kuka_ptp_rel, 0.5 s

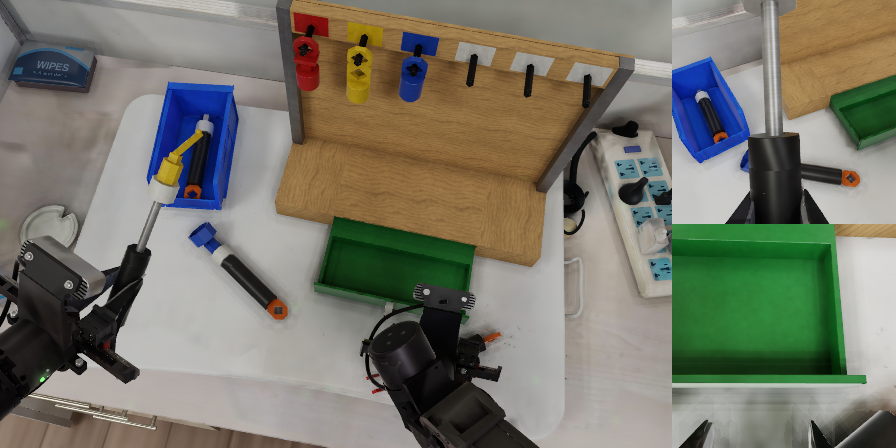R joints 45 96 55 -16 32 38, 335 -91 26, 67 -4 -74, -5 -100 2, 46. L joints 6 41 51 -36 24 12, 270 254 235, 83 -34 -44, -37 -93 0, 24. Camera 120 1 817, 40 8 -91, 19 -98 0

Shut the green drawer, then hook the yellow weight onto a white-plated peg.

R: PTP_REL {A1 -4.81, A2 5.94, A3 6.34, A4 2.46, A5 -3.04, A6 -4.63}
R: GRIP(46.7)
L: GRIP(0.0)
